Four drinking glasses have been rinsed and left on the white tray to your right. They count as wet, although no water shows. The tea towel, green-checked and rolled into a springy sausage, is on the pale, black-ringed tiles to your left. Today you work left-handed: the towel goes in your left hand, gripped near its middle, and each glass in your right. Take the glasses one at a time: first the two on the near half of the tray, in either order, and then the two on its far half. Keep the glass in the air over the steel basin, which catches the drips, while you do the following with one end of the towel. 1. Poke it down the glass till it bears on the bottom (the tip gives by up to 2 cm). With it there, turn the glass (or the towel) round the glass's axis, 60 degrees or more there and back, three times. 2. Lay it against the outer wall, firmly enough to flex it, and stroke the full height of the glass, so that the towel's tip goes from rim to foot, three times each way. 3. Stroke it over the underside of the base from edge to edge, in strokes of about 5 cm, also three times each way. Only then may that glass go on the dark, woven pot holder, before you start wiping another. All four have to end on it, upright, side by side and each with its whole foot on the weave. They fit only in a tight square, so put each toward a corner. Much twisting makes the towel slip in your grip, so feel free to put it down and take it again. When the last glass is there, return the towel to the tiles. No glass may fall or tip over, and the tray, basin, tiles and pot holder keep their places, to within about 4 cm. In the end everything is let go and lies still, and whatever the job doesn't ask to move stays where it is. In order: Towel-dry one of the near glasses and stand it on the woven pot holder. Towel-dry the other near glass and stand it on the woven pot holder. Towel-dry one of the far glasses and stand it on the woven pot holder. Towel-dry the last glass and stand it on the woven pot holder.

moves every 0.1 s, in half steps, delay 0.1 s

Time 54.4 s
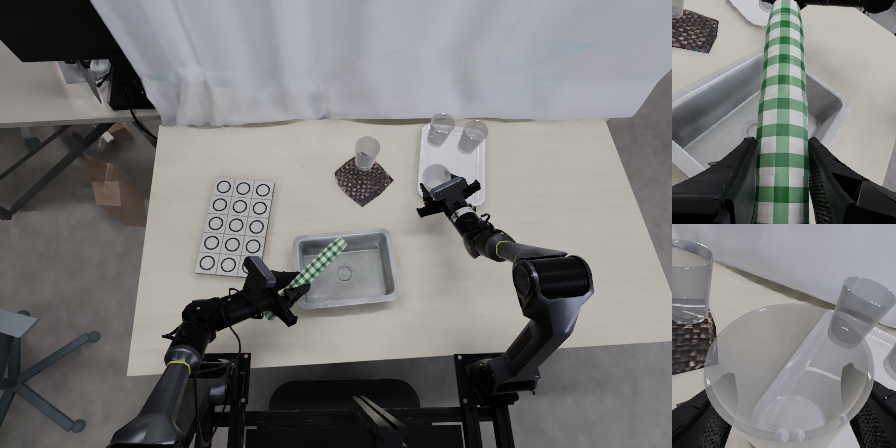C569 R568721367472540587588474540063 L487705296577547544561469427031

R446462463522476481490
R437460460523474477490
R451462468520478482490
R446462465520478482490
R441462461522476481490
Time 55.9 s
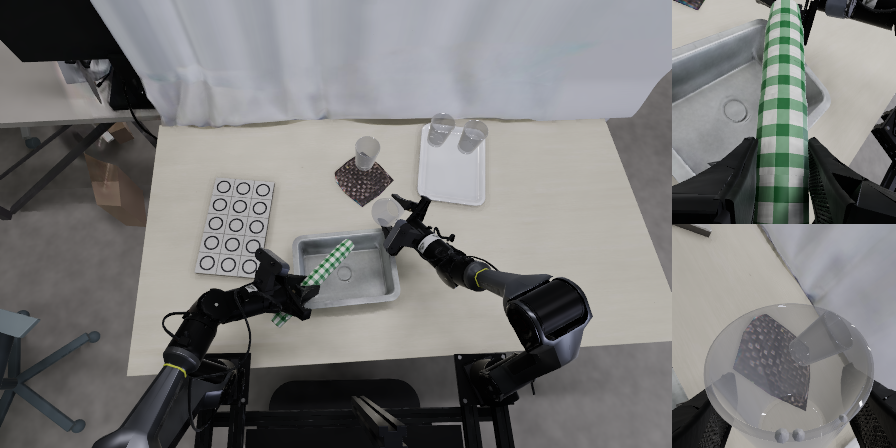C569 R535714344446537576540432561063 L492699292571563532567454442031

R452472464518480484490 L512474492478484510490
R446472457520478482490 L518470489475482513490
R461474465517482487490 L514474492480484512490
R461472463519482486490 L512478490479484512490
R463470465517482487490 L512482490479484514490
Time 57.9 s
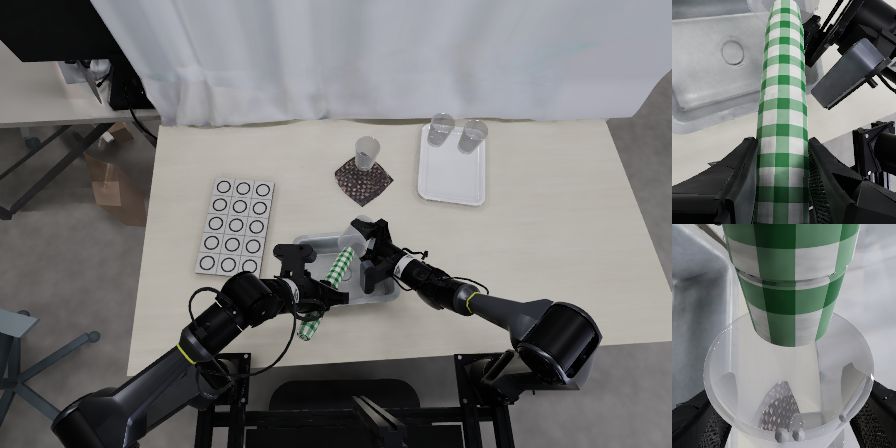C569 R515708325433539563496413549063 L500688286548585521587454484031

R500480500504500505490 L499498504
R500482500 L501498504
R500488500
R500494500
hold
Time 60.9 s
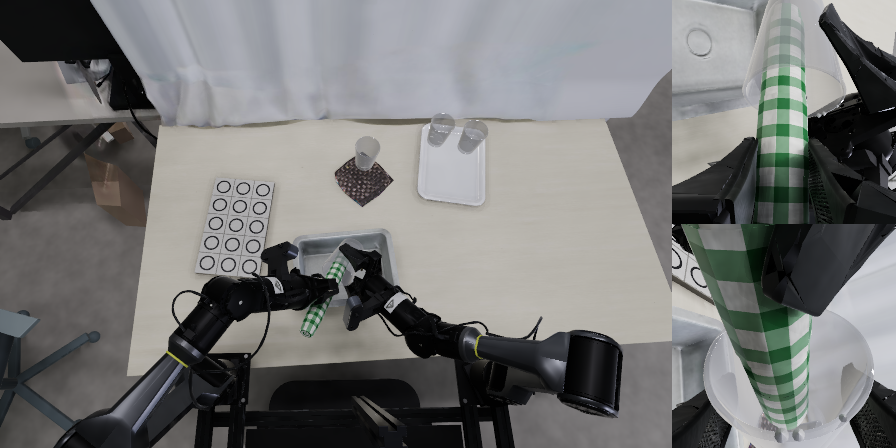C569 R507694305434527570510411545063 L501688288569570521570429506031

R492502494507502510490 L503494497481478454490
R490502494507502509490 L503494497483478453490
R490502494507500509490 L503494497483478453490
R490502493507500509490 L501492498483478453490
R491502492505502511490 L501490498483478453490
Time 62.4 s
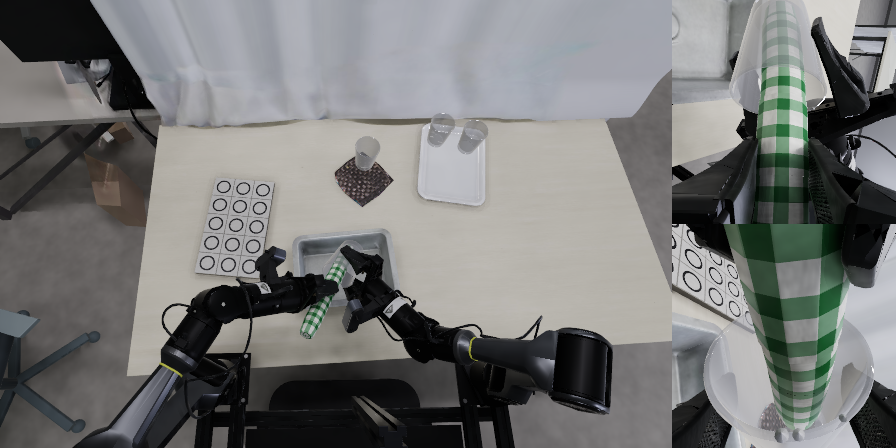C569 R507695305434524571514411543063 L501686287577559523558420513032

R489498497496490487490 L496506501518520543490
R491498498496490487490 L496506499518520543490
R491498496496490487490 L495506497517520545490
R491498496496490487490 L493508498517520545490
R491496496496492487490 L491508498517520545490
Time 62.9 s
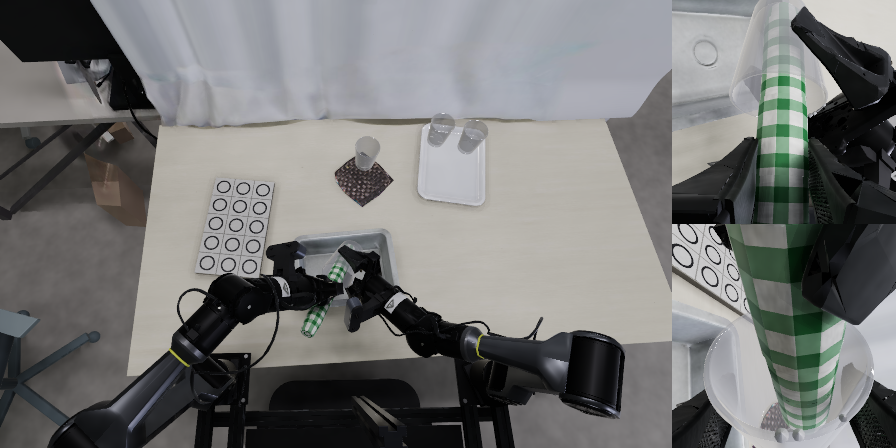C569 R507695304433532567504412546063 L501687288559577522580440493032

R491494498498496494490 L491508498505506517490
R491494498501498502490 L494506500491492490490
R491494498503500510490 L496506499483484469490
R491492498505502511490 L499504496480480460490
R491496498507504510490 L501500496479480456490
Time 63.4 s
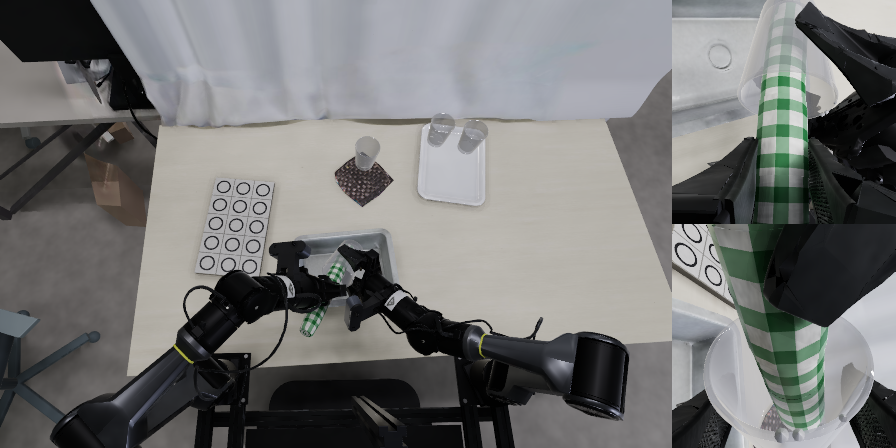C569 R507694305433532567504412547063 L501687288557579522582443493032

R491500496507502510490 L501498496479478454490
R491502496507502510490 L501498496481478454490
R490502494507502510490 L503498495481478454490
R490500494507502509490 L503496497481478454490
R492500494507502509490 L503494497481478454490
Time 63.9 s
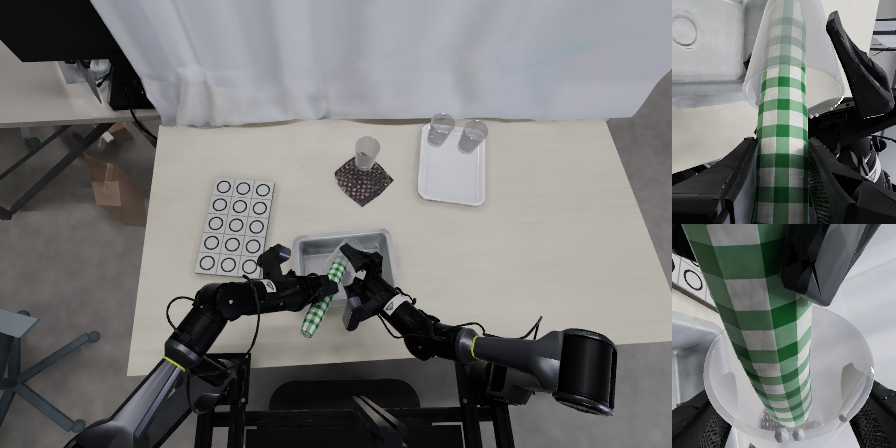C569 R507694305434524571514411543063 L501688288575562522561422514032

R492502494507502510490 L503494497483478453490
R492502494507502510490 L503494497483478453490
R490502494507502510490 L501492498483478453490
R490502494507502510490 L501490498483478453490
R490502493506500507490 L499490498488486466490
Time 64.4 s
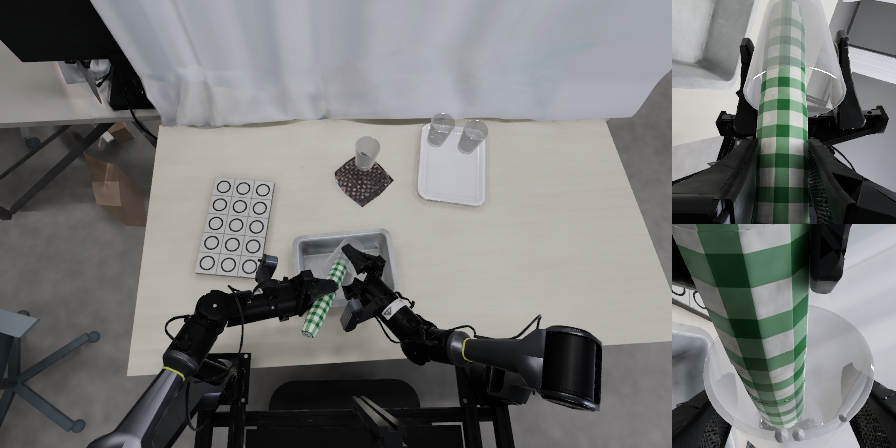C569 R507694306436516575523411539063 L502688287587541528531411533032

R491502492 L499492498495492481490
R491502492 L501492496499498490490
R492504494 L500494494498500494490
R492506494 L500496494
R492506494 L500496494
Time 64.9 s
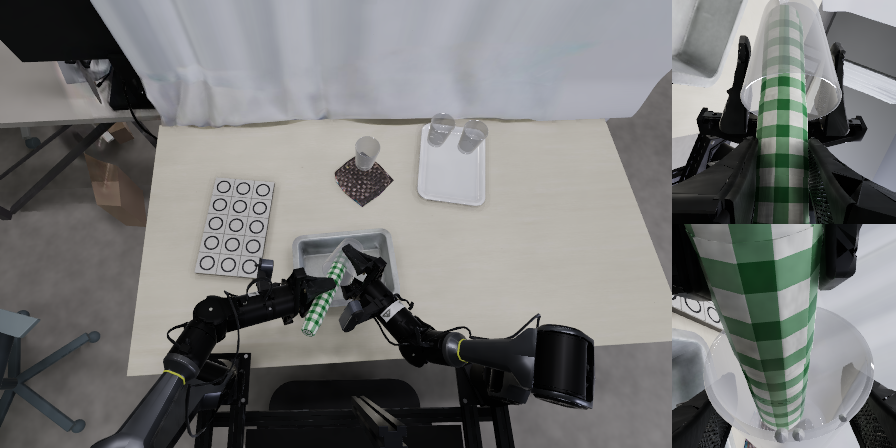C569 R507693306436513576526411537063 L502687288589534532521410538032

R493504496 L500496494
R495502497 L501496496
L501496498
hold
hold
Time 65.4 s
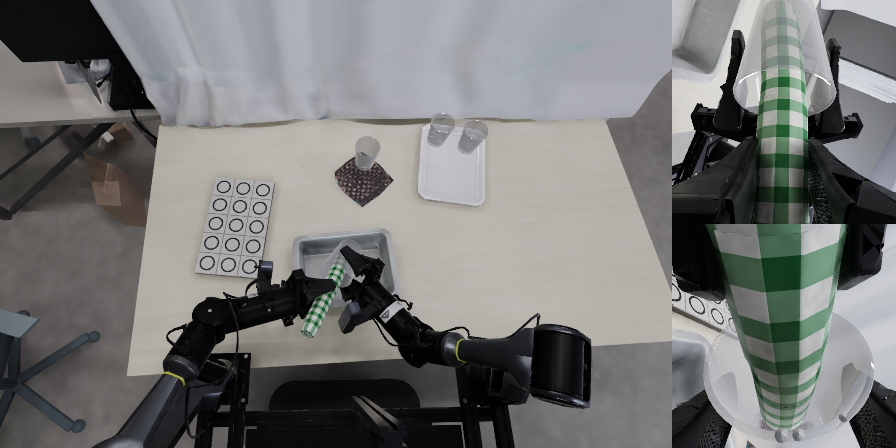C569 R506694305435513575524410537063 L502687287589532531519410538032

hold
R500500500497498497490 L500500500508508514490
R500500500496496493490 L500502500514514527490
R498500501495494489490 L499502502519520538490
R498496501494494487490 L497504503521522544490
R499494502496494487490 L497506503522522548490
R501494502497494488490 L497506503520520548490
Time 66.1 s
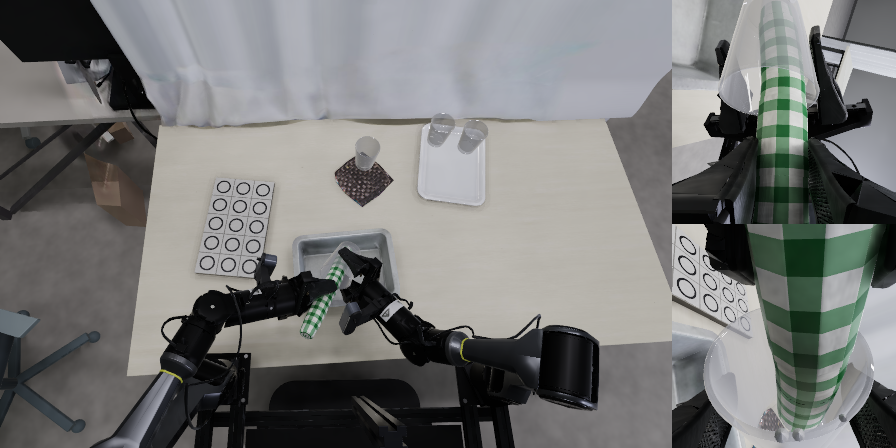C569 R506695304433519572518410541063 L501686287586545526539411525032

R501494504495494489490 L496508507520520548490
R501492504495496489490 L494508510520518548490
R501492504495496489490 L495508512521518546490
R501492504497496488490 L497508511521518546490
R504494505495496489490 L497508511521520546490
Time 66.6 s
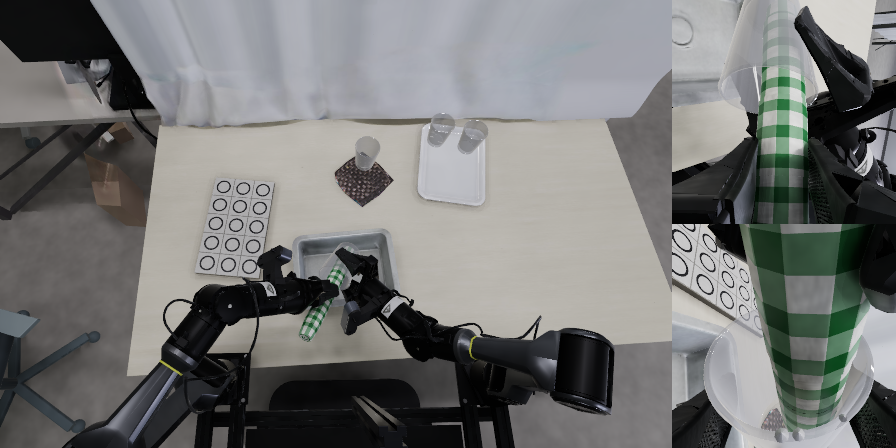C569 R505695303432527568508410544063 L501686286572566521567426506032

R504494507495496489490 L497506511524520547490
R504492505493496490490 L495504512524520547490
R504492505493496490490 L495506512524518547490
R502490506498500499490 L496504514509504518490
R504488505502504506490 L498502515497490490490
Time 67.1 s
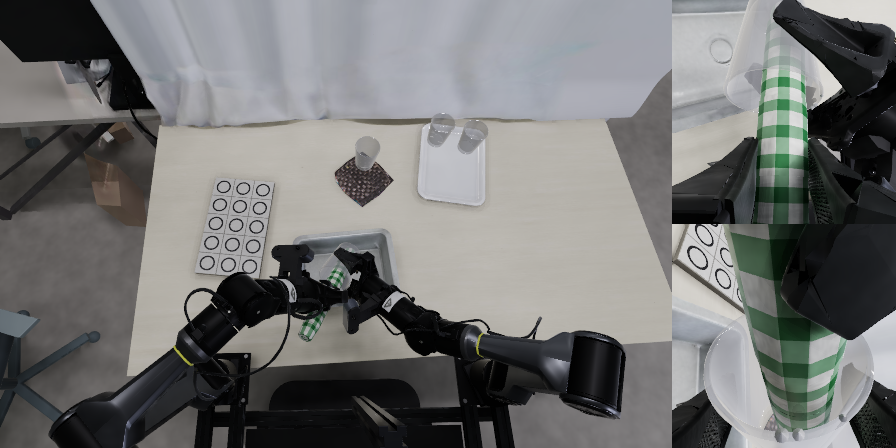C569 R505696303431536564498412547063 L501687286552583520585450486032

R504488505503508512490 L502502514489482468490
R504490507504510513490 L505500509486478458490
R504496505504508513490 L505496511486476456490
R503498503504508513490 L505492511486476456490
R503498503506506513490 L505492511486476456490
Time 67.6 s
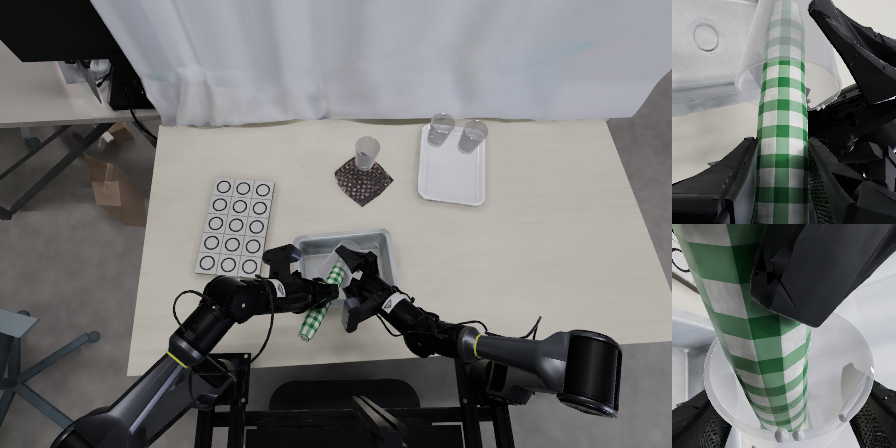C569 R505694304432529567506411545063 L500688286566573518574433502032

R504498501506508513490 L503492512486476456490
R504498501506508513490 L503494512486476456490
R504498501505508511490 L503494512486474456490
R505500503503508512490 L503494512486474456490
R505500503503508512490 L501492512486474456490
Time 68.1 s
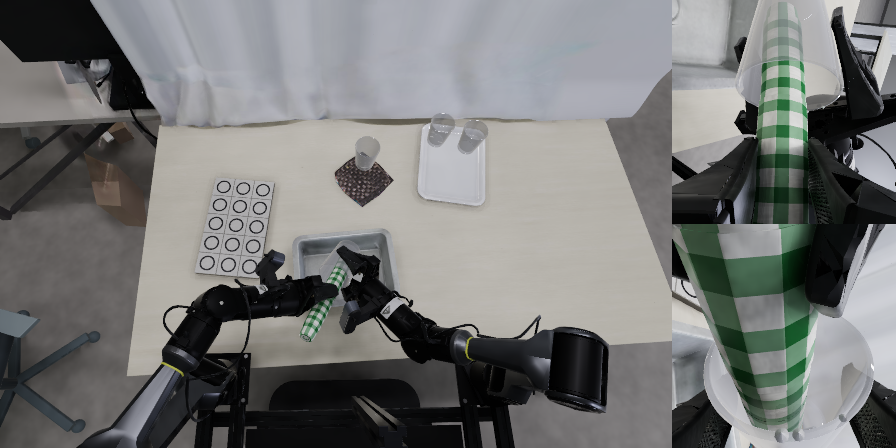C569 R505694304433521571515410541063 L501688285582553521548415523032

R505500505504508513490 L499492513486474458490
R507500502504508513490 L499492511484476459490
R507502502501504504490 L498496509496490487490
R504502501497500497490 L496498509508504514490
R504504501495496491490 L498500507518514534490
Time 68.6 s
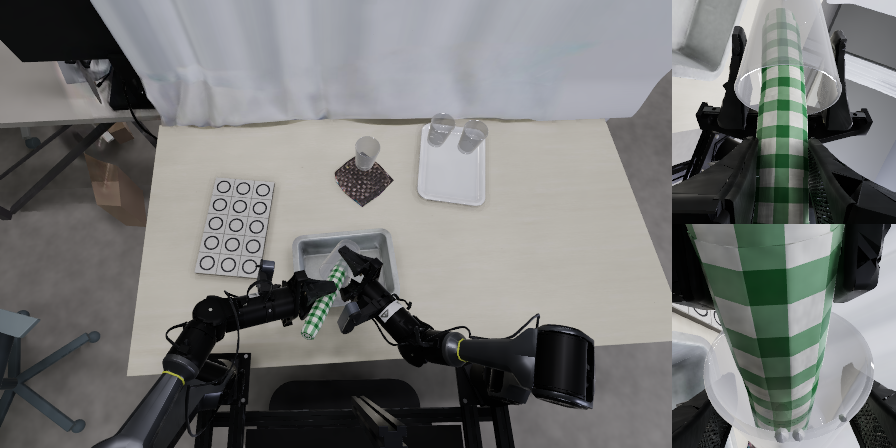C569 R505694305434514574523410538063 L502687286589535529524410536032

R504504501494496487490 L496502507523518543490
R503500503494494487490 L496506509521520546490
R503498503494494487490 L495506512522518548490
R501494504495496489490 L495506512522518548490
R501494504497496488490 L493508512522518548490
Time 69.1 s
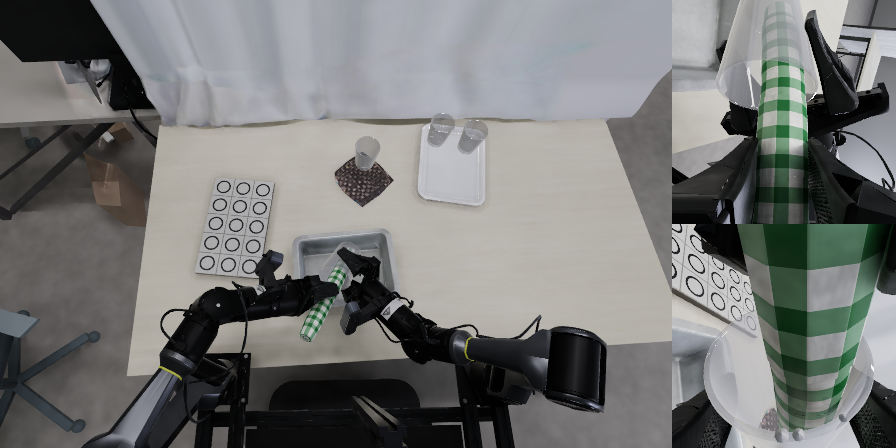C569 R506695304432523570514410542063 L502686286581554522551416517032

R501492504497496488490 L493508512522518548490
R504494507495496489490 L496506514523518545490
R504494507493496490490 L497506511523518545490
R504494507493496490490 L497506511523518545490
R504492505495496489490 L495506512522518548490
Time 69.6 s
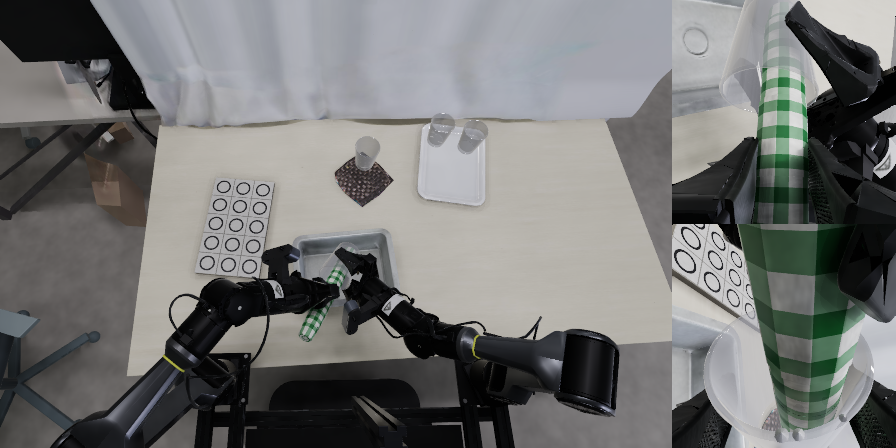C569 R505696304431531566504411545063 L501686286565574520576435497032

R504492505495498489490 L495506512522518548490
R512502528495498495490 L492504509517512531490
R522510548494498502490 L489504505512506513490
R528520561488494510490 L488502501506504500490
R530530562484486511490 L487498499505504495490
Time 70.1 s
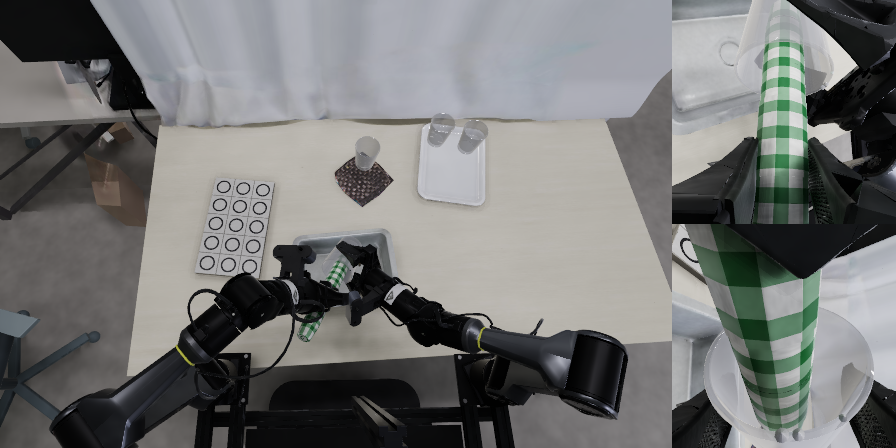C569 R507696308431535563499412548063 L500688286549584521587453484032

R540542553478482510490 L497492490506506490490
R546544545476482509490 L508486483503506489490
R551528511476484511490 L507484459503504489490
R553510481479484512490 L502482441503504489490
R539500476484490511490 L498486451504502491490
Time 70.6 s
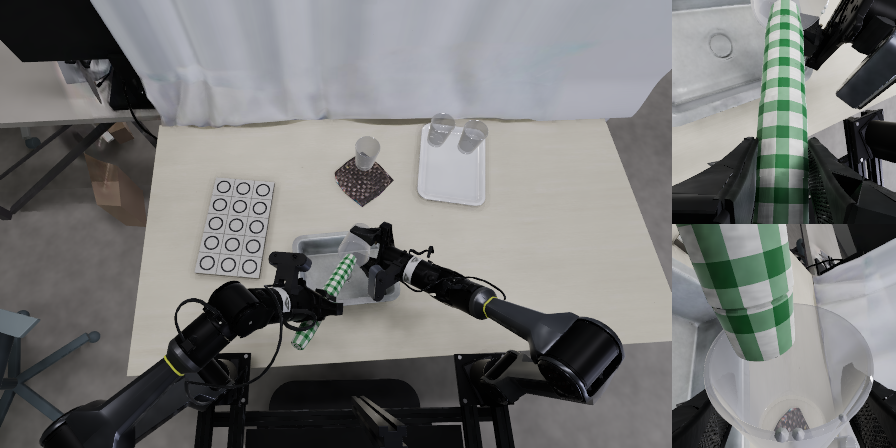C569 R515703317422538549498419559063 L499686280555581519583449479032

R532490474487492512490 L481502470504500491490
R526484476487492514490 L470516483506500492490
R524486481487496512490 L474518489506502492490
R516490489488496510490 L487516506506502492490
R510492497490498509490 L495514520506502492490
